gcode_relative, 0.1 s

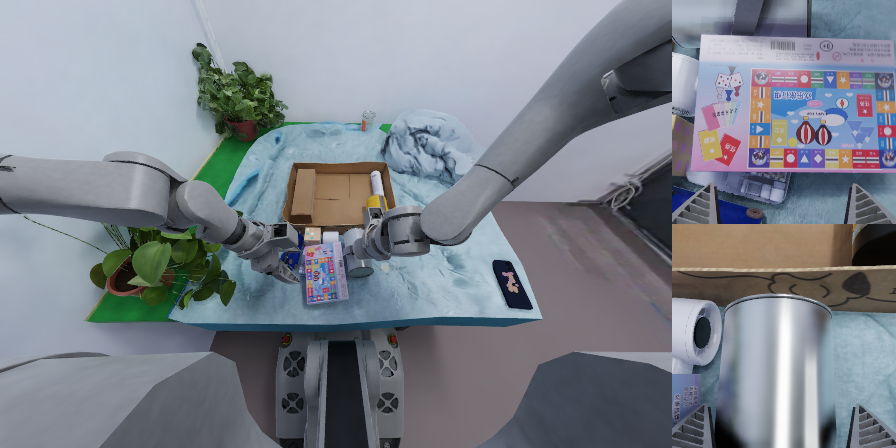R 369 -60 54, 37 12 -92, 10 -99 -9, 94. L 296 141 102, 12 -35 -93, -99 -12 -8, 89. Base. Head 0 54. Camera 50 26 647, 59 -1 -80, 0 -100 1

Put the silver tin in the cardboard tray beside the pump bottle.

T1 G91 G1 X2.0 Y0.0 Z0.7 A0.1 B-0.3 C-0.2 S89.6
